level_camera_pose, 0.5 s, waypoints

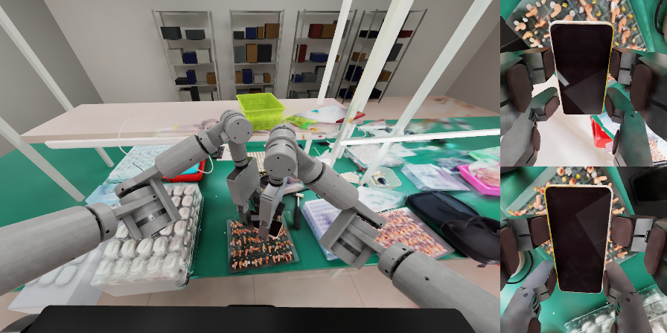R 79 657 358, -1 100 -1, -49 -1 -87, 68. L 18 651 395, 17 97 -16, 49 6 87, 85. Base. Camera 818, 0 65 76, 100 0 0
R520664339499600499451499413068 L504663349517597484549506587085 B500500500

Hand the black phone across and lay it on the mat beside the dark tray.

R520664340499600499451499413048 L505664349517597484549506587050
